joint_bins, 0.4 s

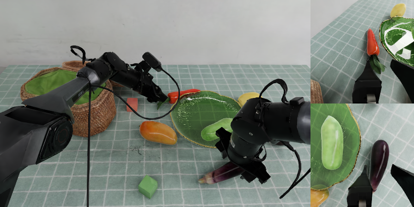R joints 32 100 -57 -21 47 106, 303 -181 46, 21 -17 -96, -86 -51 -9, 61. L joints -17 147 -131 -44 51 66, 561 5 63, 32 -65 -69, -89 -46 2, 50. Camera 16 33 517, 74 -2 -68, -2 -100 1

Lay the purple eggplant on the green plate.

128 132 129 126 122 131 153 124 148 104 132 128 120 128
